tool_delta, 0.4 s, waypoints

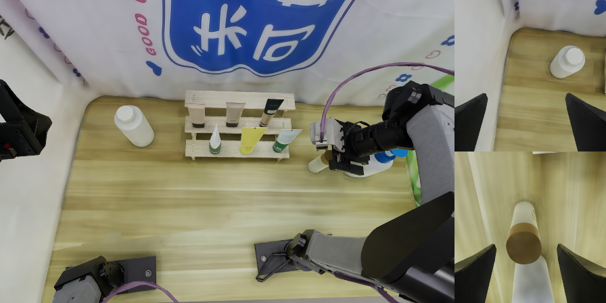R 305 551 176, -39 92 5, 6 -3 100, 68. L -310 348 157, -8 55 83, 99 -1 10, 87. Camera 663, 6 95 31, 100 -6 0

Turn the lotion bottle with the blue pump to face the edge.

R487496534503502501495 L500500500500500500501
